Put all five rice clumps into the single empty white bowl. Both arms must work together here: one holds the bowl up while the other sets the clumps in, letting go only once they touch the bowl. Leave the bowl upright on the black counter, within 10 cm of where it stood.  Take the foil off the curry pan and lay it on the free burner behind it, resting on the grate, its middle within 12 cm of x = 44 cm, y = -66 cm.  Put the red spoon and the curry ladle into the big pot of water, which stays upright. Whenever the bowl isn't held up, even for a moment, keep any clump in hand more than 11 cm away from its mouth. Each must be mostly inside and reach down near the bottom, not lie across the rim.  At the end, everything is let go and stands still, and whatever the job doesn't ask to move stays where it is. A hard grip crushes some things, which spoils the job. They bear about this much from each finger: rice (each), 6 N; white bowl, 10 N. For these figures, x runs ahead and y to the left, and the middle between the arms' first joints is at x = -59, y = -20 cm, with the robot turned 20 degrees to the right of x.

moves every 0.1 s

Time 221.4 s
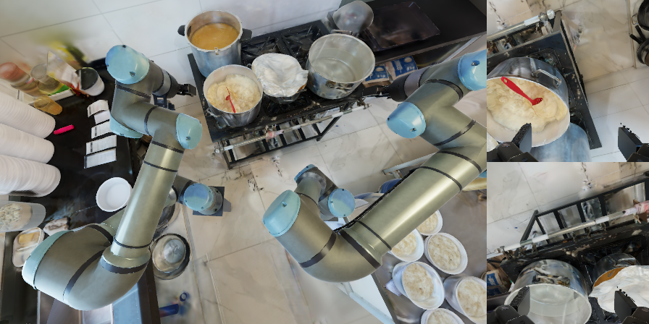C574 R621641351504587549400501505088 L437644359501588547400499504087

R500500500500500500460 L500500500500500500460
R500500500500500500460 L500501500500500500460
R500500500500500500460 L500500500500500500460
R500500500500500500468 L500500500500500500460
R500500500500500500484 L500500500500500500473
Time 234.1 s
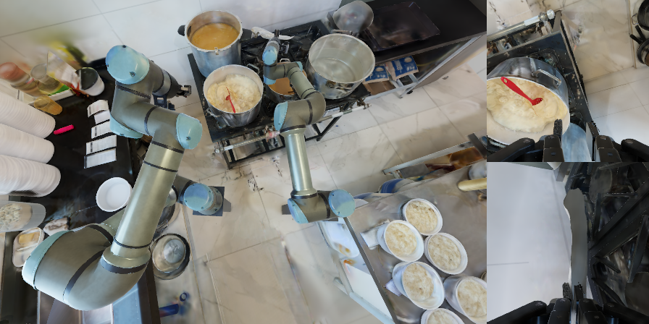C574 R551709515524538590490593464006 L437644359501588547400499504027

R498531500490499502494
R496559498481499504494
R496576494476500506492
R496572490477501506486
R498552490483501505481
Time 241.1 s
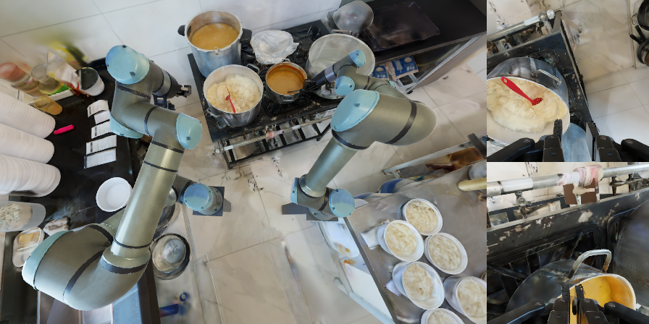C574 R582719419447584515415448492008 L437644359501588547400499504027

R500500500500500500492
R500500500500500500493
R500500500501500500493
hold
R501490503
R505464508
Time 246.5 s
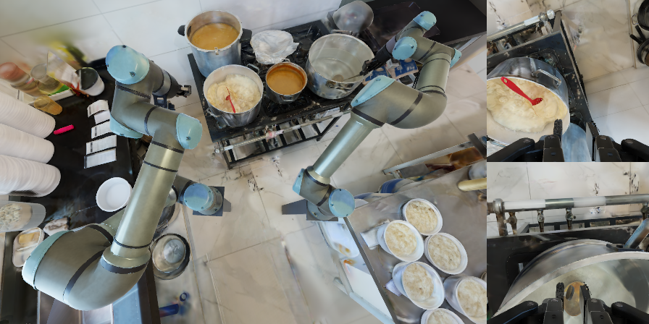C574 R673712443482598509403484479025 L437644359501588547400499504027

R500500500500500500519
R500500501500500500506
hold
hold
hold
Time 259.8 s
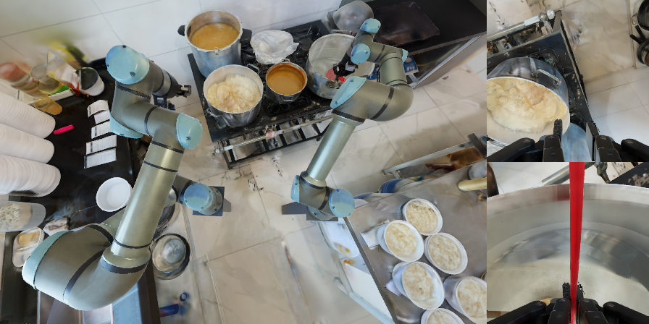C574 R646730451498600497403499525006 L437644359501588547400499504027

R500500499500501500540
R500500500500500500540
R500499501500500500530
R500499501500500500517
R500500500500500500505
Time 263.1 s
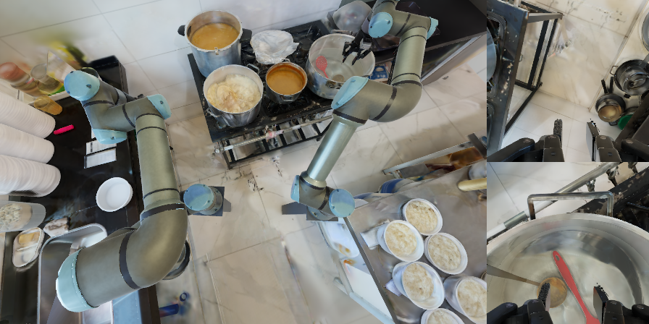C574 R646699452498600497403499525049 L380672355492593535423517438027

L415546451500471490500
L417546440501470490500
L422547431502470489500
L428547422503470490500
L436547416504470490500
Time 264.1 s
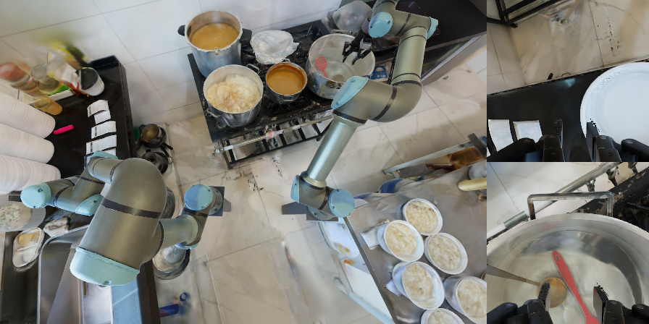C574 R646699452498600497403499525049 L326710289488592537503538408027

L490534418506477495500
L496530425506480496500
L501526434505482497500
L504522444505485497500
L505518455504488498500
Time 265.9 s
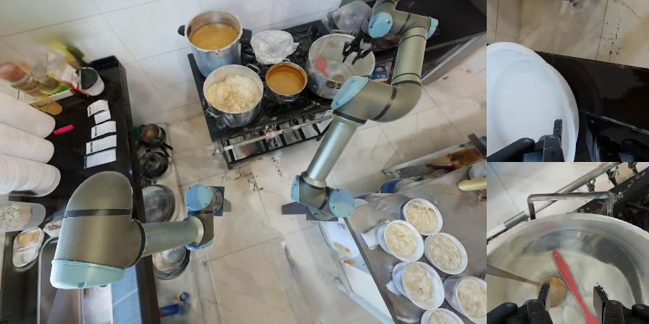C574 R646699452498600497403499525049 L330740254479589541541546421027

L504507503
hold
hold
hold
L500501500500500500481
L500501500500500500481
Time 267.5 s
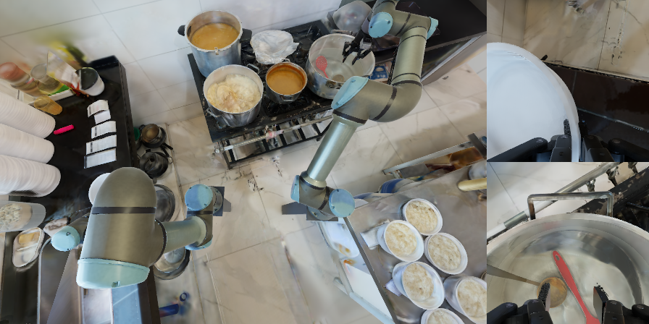C574 R646699452498600497403499525049 L333727258479589541541546421008

L499499500
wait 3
L499498504
L500497515500504501500
L502495533500509500500
L507494550500515500500
L513492566499519499500
L519489577499523500500
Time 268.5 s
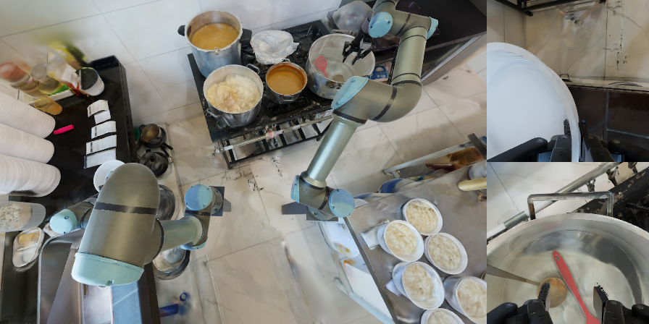C574 R646699452498600497403499525049 L335724277487589544525546415008

L528488587499527500500
L538487592499529500500
L549487595499532500500
L561486592499533500500
L570486588499535501500
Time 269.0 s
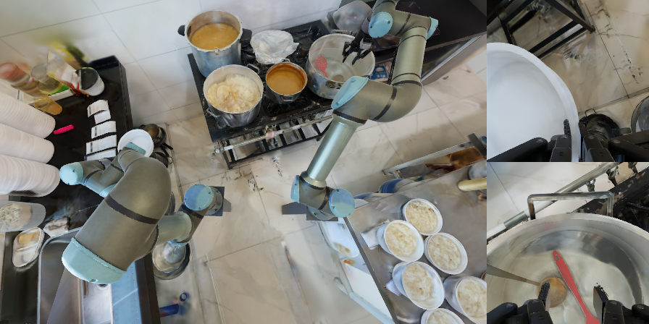C574 R646699452498600497403499525049 L355718318508590544482544412008

L579486581499535501500
L585487572499535501500
L589487561499534500500
L590488549499533500500
L588489538499531500500
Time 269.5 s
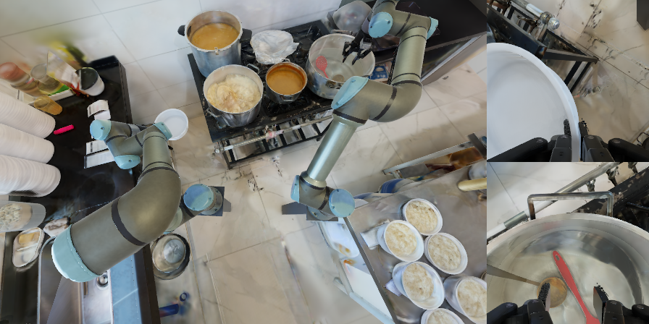C574 R646699452498600497403499525049 L394712347528590533439543433008

L582489528499529501500
L575491519499526501500
L565493511499523501500
L553494507500518500500
L539496502500514500500
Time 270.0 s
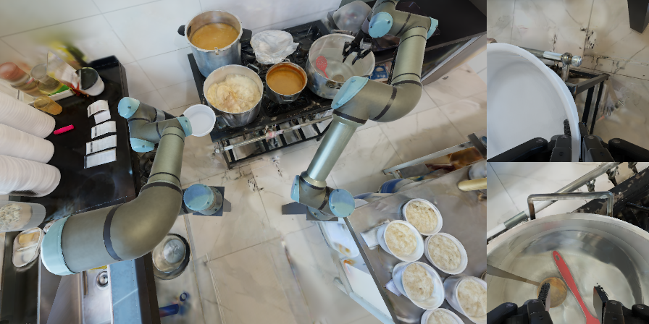C574 R646699452498600497403499525049 L424707355536591521419542459008

L524498500500508500500
L511500499499504500500
L503502499
hold
hold
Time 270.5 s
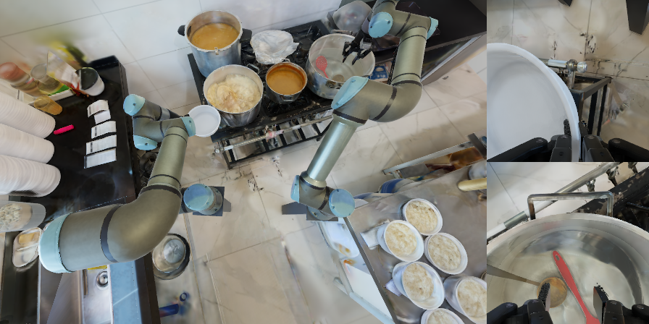C574 R646699452498600497403499525049 L428707355537591518417542463008

hold
R487499503501497500500
R452497511503487501500
R400494519505474503500
R349491520508461504500
R389493512506472503500
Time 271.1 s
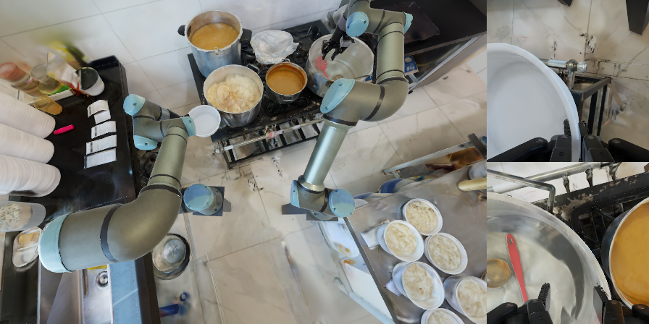C574 R611697458495600503400495493049 L428707355537591518417542463008

R368491502507466504500
R340488490509458505500
R355490489508462504500
R355489474509462504500
R345488457509459505500
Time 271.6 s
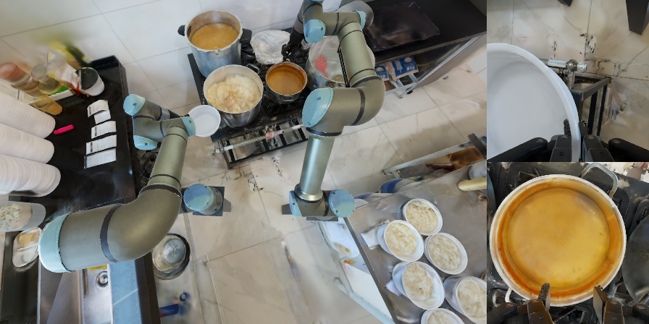C574 R550692453485598510420494441049 L428707355537591518417542463008

R360489459508463505500
R378489451507466505500
R389491445507468504500
R401492450506472504500
R431493460505480503500
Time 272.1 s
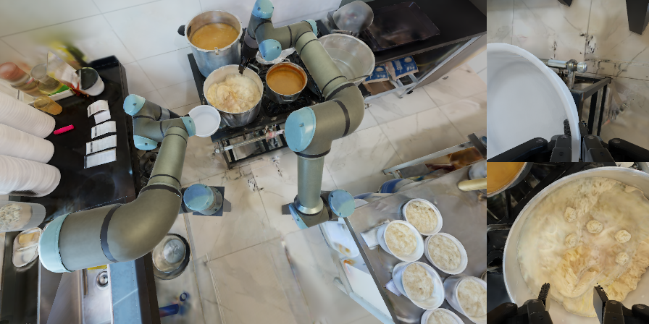C574 R496688431473596510460498408049 L428707355538591518417542463008

R457496473503487502500
R463497476503489501500
R491499494501497501500
hold
hold
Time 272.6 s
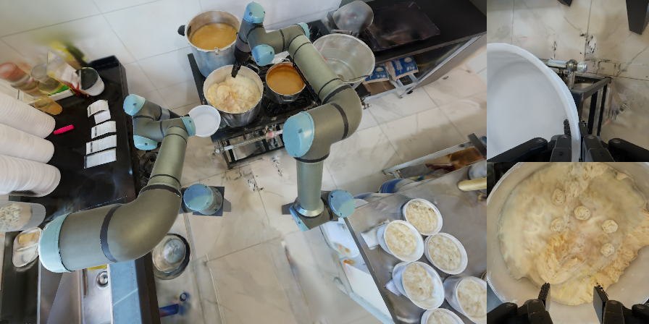C574 R486687425470595509470500405049 L428707355538591518417542463008

hold
hold
R503529497495503495500
R511591488486510483500
R520644475478517471500
R516608479484512478500
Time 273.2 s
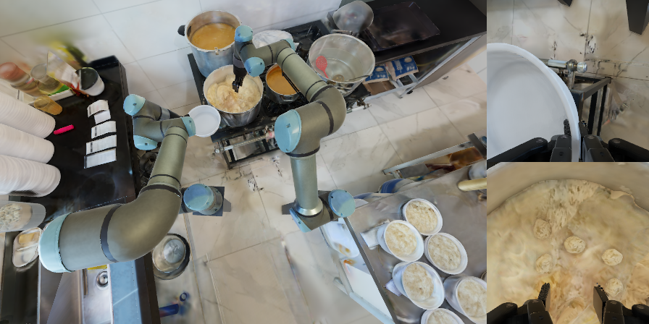C574 R491718420492600495457492410049 L428707355538591518417542463008

R513572482490508484500
R505526493497502494500
R504522494497502495500
R500502499
hold
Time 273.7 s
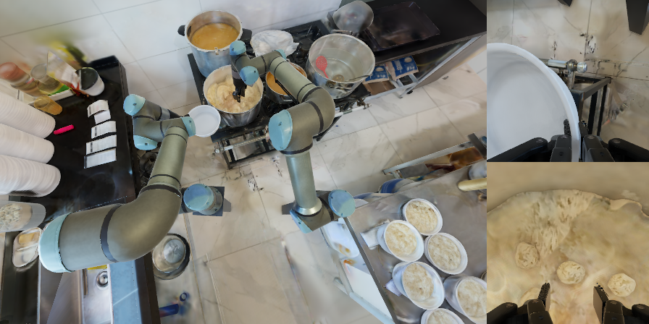C574 R493730417501599490452491412049 L428707355538591518417542463008

hold
hold
hold
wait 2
R503513498
R508536492
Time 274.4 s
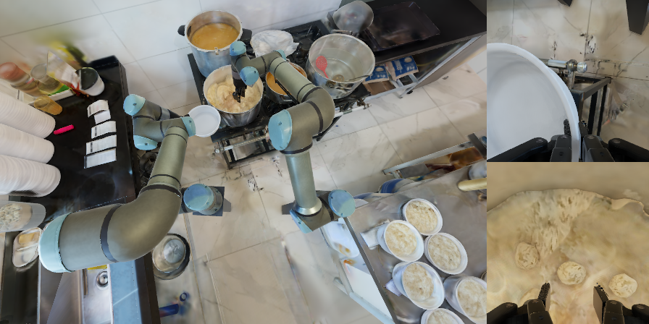C574 R494733417501599490452491412049 L428707355538591518417542463008

R511546489
R507531492
R502510498
hold
hold
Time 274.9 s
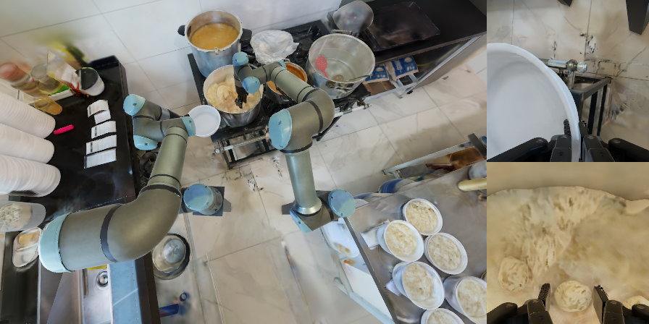C574 R496742414501599489452491412049 L428707355538591518417542463008

hold
R500500499500501500483
R500501499500501500483
R500501500500500500483
hold
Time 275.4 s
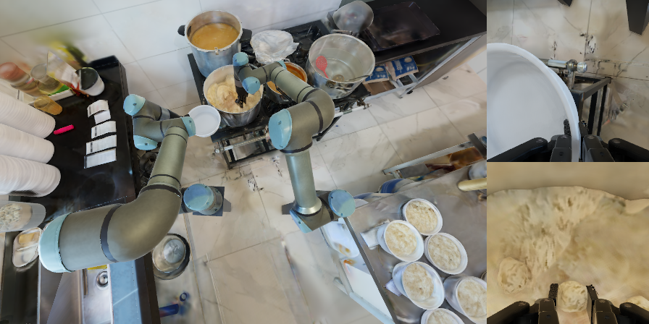C574 R496743414501599489452491413032 L428707355538591518417542463008

hold
hold
hold
R491488494501496501500
R470455479502484503500
R443412455503469506500
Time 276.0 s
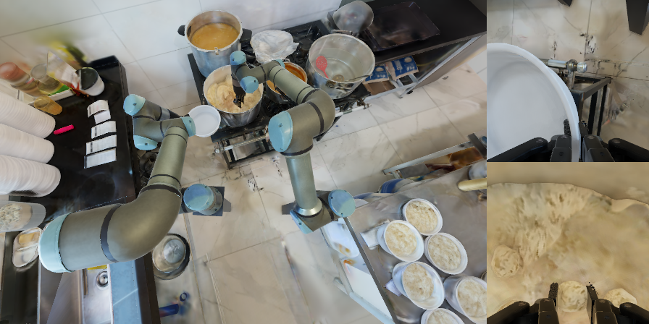C574 R490734410500600490463491408032 L428707355538591518417542463008

R427380433504458508500
R450415451504471506500
R457417445504471505500
R464424443504472505500
R464420439504471505500
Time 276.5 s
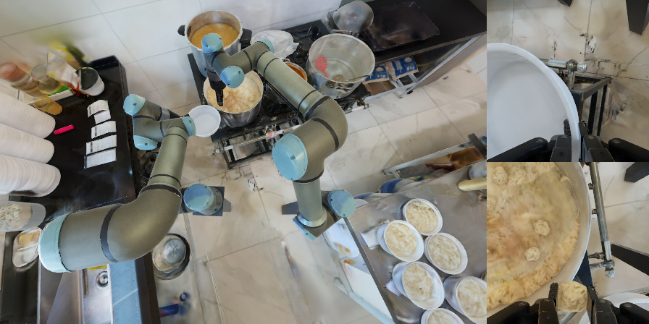C574 R468696386495600494509495401032 L428707355538591518417542463008

R484461470502486503500
R496490493500497501500
hold
hold
hold
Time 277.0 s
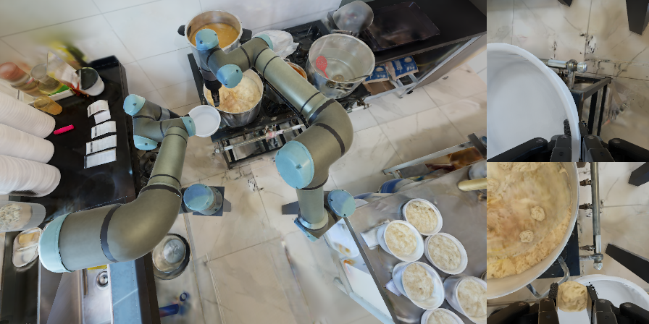C574 R464687378493600495521497402032 L428707355538591518417542463008

hold
R485514487501497500500
R454545455502490501500
R429574421502483503500
R437570421501484503500
R467538454500491502500
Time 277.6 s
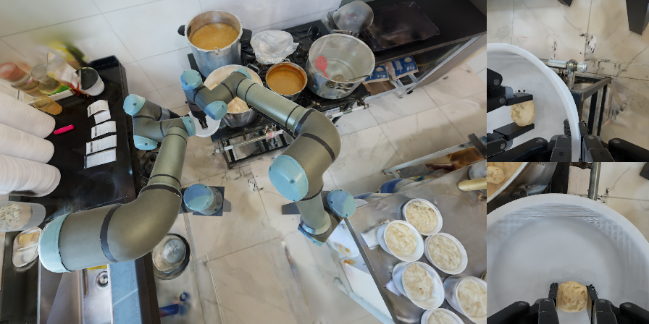C574 R444708356491599496537500407032 L428707355538591518417542463008

R491511486
hold
hold
hold
R500501499500500500512
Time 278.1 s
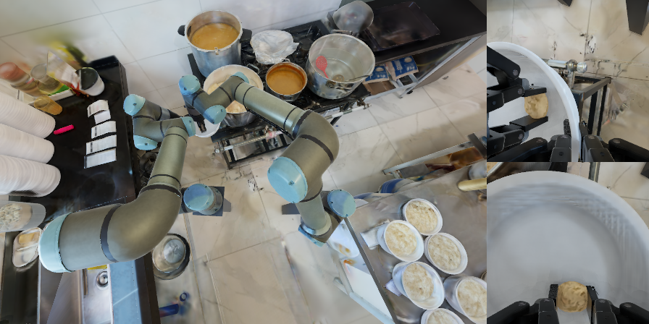C574 R442709354490599496538500407032 L428707355537591518417542463008

R500500499500500500512
R500500499500500500512
hold
hold
hold
R504489507500498500500
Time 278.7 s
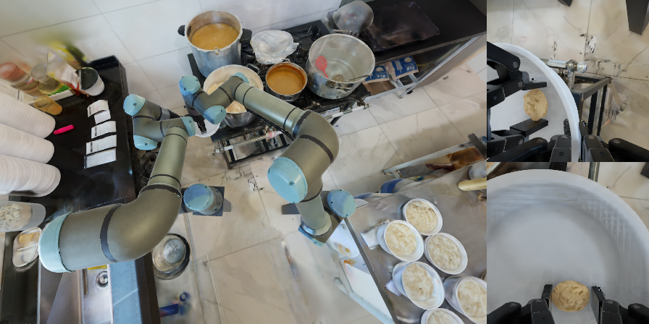C574 R442709354491599496538500408044 L428707355538591518417542463008

R515465523501495500500
R529434541501491501500
R541413549502489502500
R544415543502488502500
R535438529502491502500
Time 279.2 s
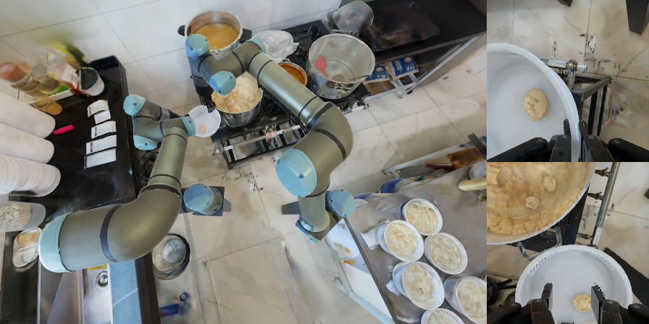C574 R457681370490599496551502414044 L428707355538591518417542463008

R518469514501496501500
R505491504
R500498501
hold
hold
R501503503500498500500
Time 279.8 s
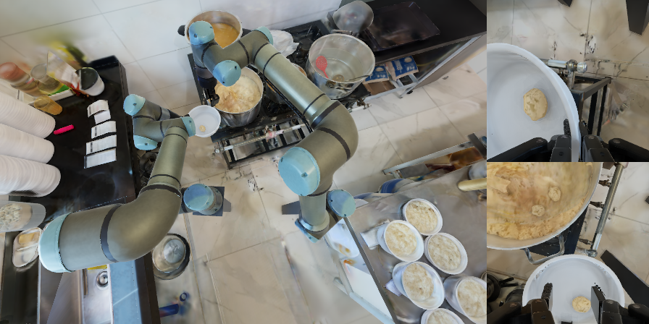C574 R460676372489599496552502415044 L428707355538591518417542463008

R504513510500495500500
R509528520501490501500
R515544529501485502500
R520556534502481502500
R525563536502478502500
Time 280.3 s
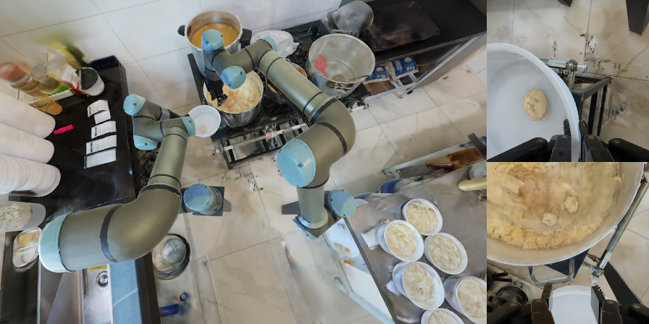C574 R464689381488599496566505425044 L428707355538591518417542463008

R529568535502476502500
R532568533502476503500
R533567529502477503500
R533561524503479503500
R530552518502481502500
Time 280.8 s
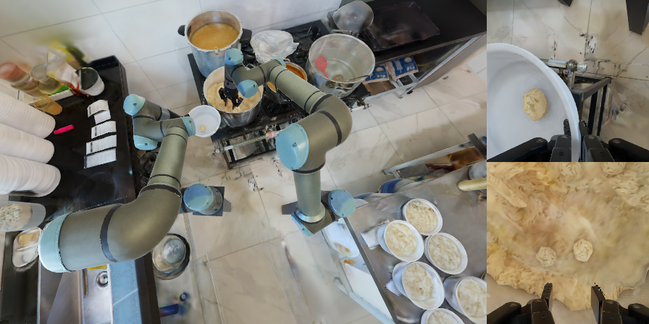C574 R479720395485599495589511456044 L428707355538591518417542463008

R524540513502485502500
R515525508501491501500
R507512503501496500500
R502504501
R501502500
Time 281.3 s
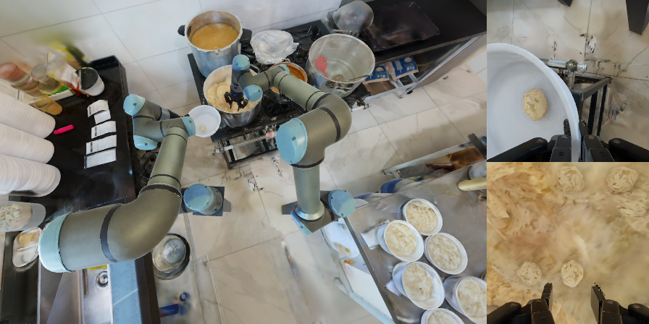C574 R484728398485599495593512466044 L428707355538591518417542463008

hold
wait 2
R499514502
R498538506499500501500
R497549507
R499533504
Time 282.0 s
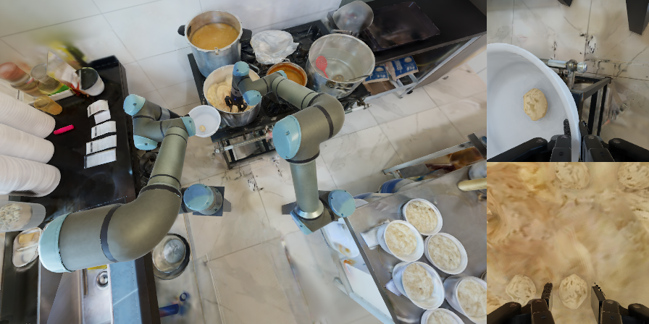C574 R484739400484599494593513466044 L428707355538591518417542463008

R500510501
hold
hold
hold
R500499501500500500480
R500499501500500500480
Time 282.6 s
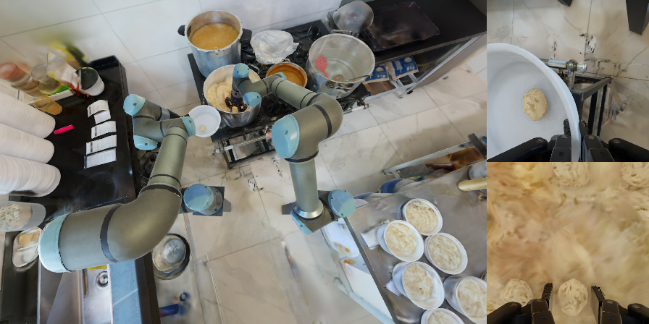C574 R484742400484599494593513466035 L428707355538591518417542463008

R500499501500500500481
R501498500
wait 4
R498496500500502500500
R492485499499505499500
R483469497499510499500
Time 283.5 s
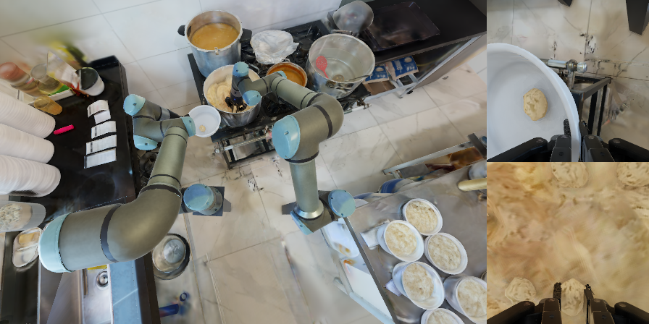C574 R482738400485599494592512463024 L428707355538591518417542463008

R473452494498515498500
R468440489498519498500
R464431484497522497500
R465425479497523497500
R466422474497524497500
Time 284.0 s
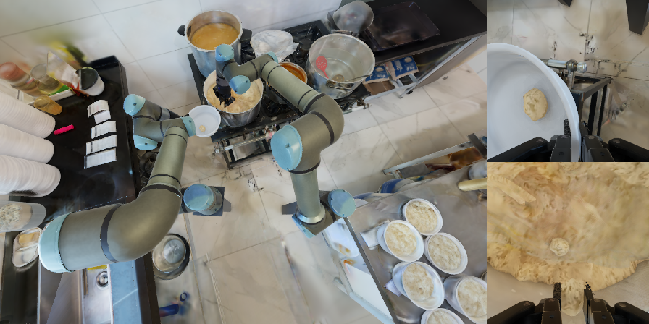C574 R468710393487599494576506436024 L428707355538591518417542463008

R470423471498523497500
R474429469499521497500
R480438471499518497500
R486452476499515498500
R492469484499510499500
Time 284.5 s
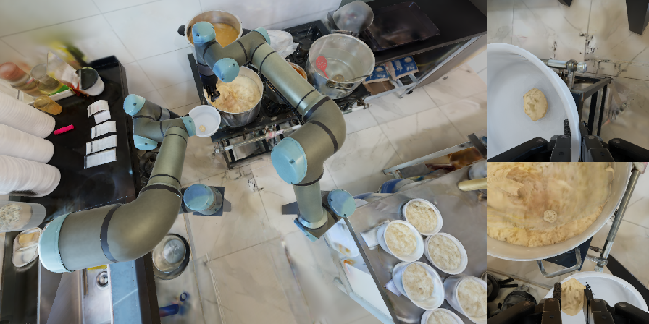C574 R459682381489599495555502416024 L428707355538591518417542463008

R496486493500504500500
R499496498
hold
hold
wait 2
R493508496500502500500
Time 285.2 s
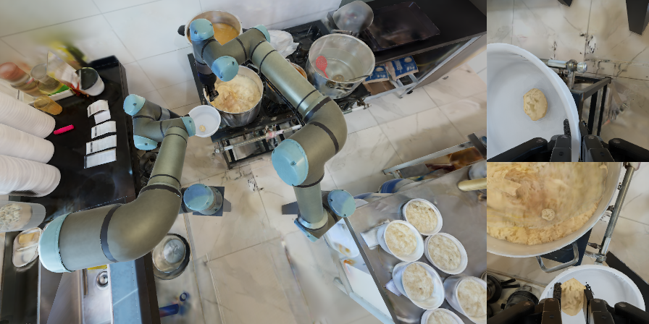C574 R458680380489599495553502415024 L428707355538591518417542463008

R477530486499505499500
R459556473499510499500
R450574463498512498500
R454572460499512498500
R468553469499508498500
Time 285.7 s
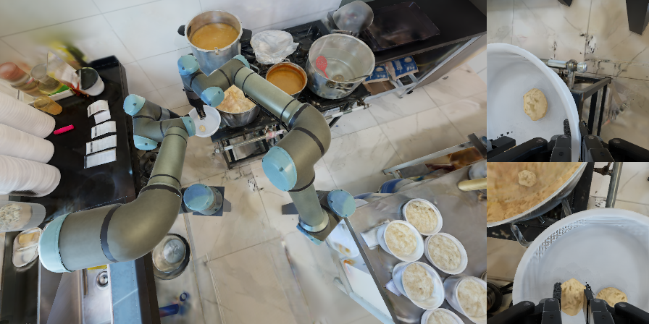C574 R441704367490599495540500408024 L428707355538591518417542463008

R485527484499504499500
R496509496
R500502500
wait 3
R500502500
R500502500
R500502500
hold
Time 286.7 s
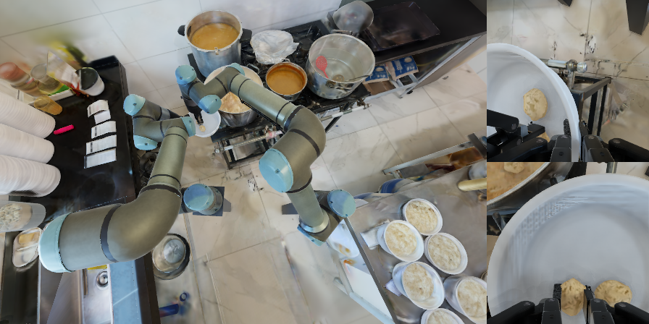C574 R438709365491599495538499408024 L428707355538591518417542463008

hold
hold
hold
hold
hold
R500501500
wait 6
R500501500500500500520
R500500500500500500520
R500500500500500500519
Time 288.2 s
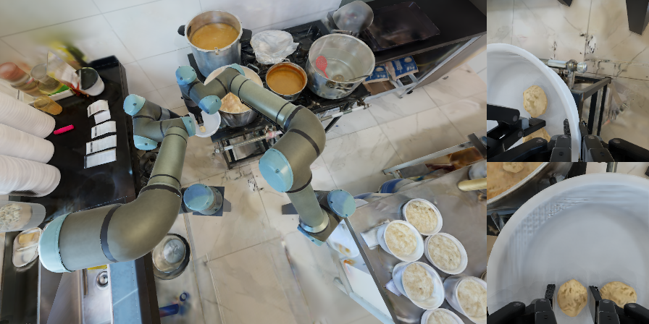C574 R438709365491599495538499408041 L428707355538591518417542463008

R500499500500500500506
hold
hold
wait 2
R515476517501500500500
R546433544503501499500
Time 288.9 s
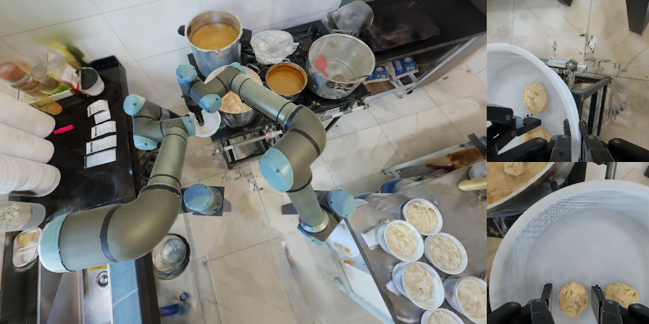C574 R441705368491599495538499407044 L428707355538591518417542463008

R561414553504501498500
R542441534
R514481509
hold
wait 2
R508509512
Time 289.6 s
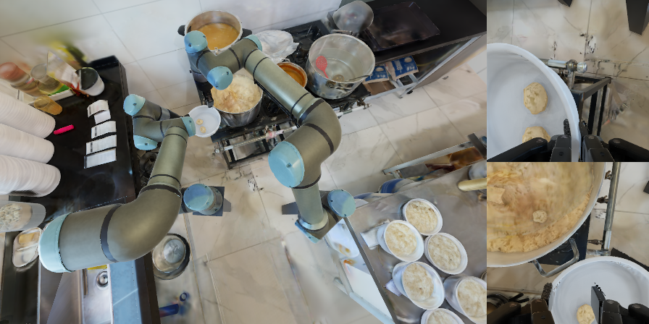C574 R454687379493600498537501407044 L428707355538591518417542463008

R532535545503500499500
R567568583506501498500
R556557565505501498500
R573565569505501497500
R587571567505501496500
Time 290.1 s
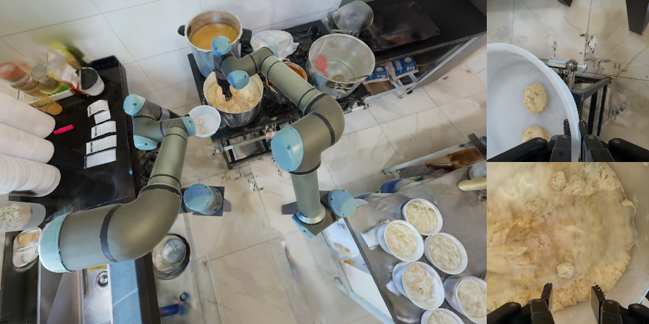C574 R479710406495600505536507407044 L428707355538591518417542463008

R579564559504501497500
R568551540503501497500
R547533524503500498500
R541529520502501498500
R511508505
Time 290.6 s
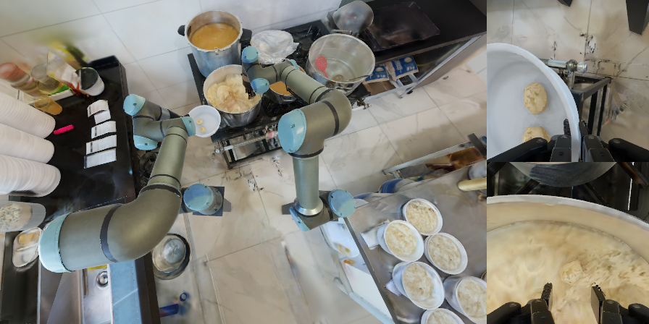C574 R505730422499599511536510407044 L428707355538591518417542463008

hold
hold
hold
R502514503500499499500
R508537507501498499500
R510547509
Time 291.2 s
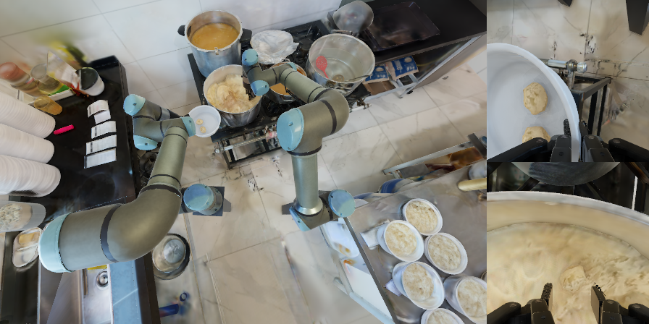C574 R507737424500599511537510408044 L428707355538591518417542463008

R508533504
R503511501
hold
hold
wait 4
R500500500500500499482
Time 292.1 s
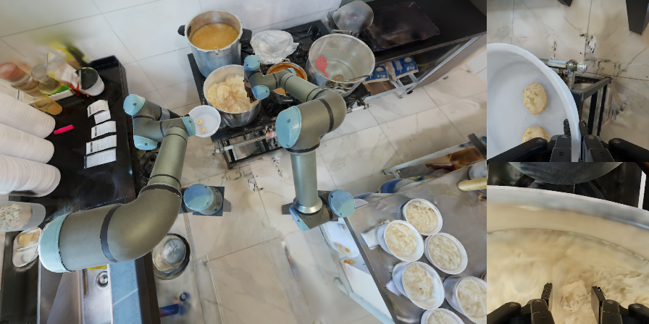C574 R508742425500599511537510408044 L428707355538591518417542463008

R500500500500500499482
R499501500500500500483
R498499500
R499498501
hold
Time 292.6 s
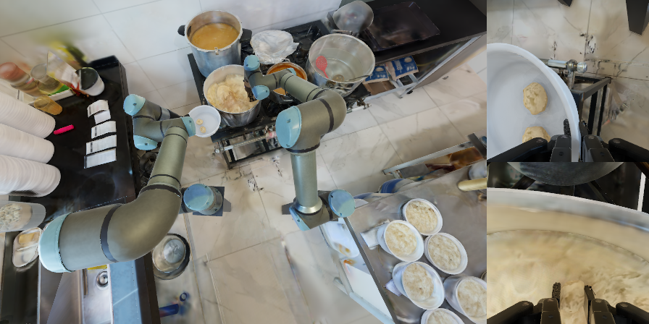C574 R508742425500599511537510408026 L428707355538591518417542463008

hold
R491492495
R469471481499500501500
R440442459497500501500
R418414436496499501500
R412399415495499501500
